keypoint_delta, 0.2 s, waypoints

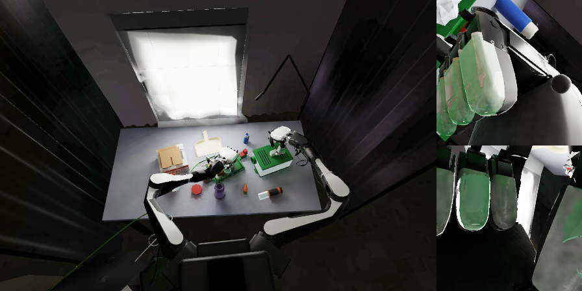R 283 1113 635, -63 72 -29, 34 -7 -94, 34, tips 47 101 70, 48 42 73, 23 73 8, 36 71 -7, 49 71 -22. L 49 1245 598, 51 85 -14, 44 -12 89, 50, tips 26 -110 77, 27 -33 81, 18 -73 13, 35 -70 1, 50 -70 -13. Camera 1280, -2 86 51, 100 2 0

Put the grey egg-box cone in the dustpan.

R500500500498500506502499494t500499500i500501500 L500505500482506461520495538t501506499i501494499
